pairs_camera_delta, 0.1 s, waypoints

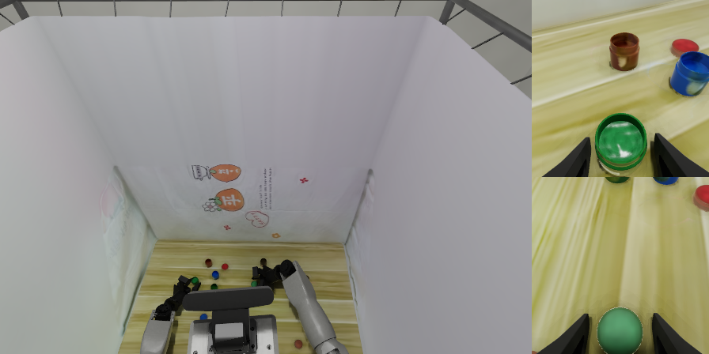R -54 510 1331, -76 48 44, -7 -72 69, 49. L -342 509 1340, 41 -31 86, 90 31 -32, 49. Camera 1332, -1 -69 -72

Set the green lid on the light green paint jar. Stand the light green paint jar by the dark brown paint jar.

R: position x=+0 y=-1 z=+0 rotation rx=+0.0 ry=+0.4 rz=+0.4 grip=-1 | L: position x=-1 y=+1 z=+0 rotation rx=-0.1 ry=-0.5 rz=+0.2 grip=+1
